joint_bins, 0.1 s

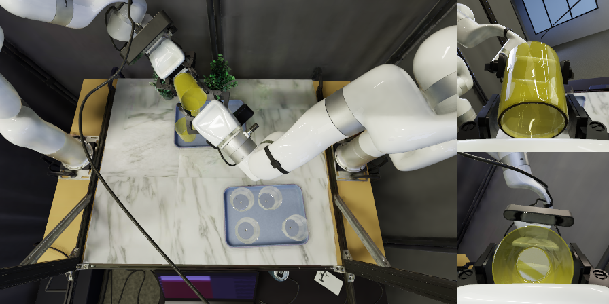R joints 14 11 -48 -124 84 -60, 74 52 333, 67 69 26, 53 -70 48, 74. L joints 49 15 -60 -80 102 159, 120 67 306, -83 -55 2, -52 77 -38, 65. Camera -282 -56 872, 33 0 -94, 1 -100 0

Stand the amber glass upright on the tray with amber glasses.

128 128 128 128 128 128 133 128 128 128 128 128 128 255
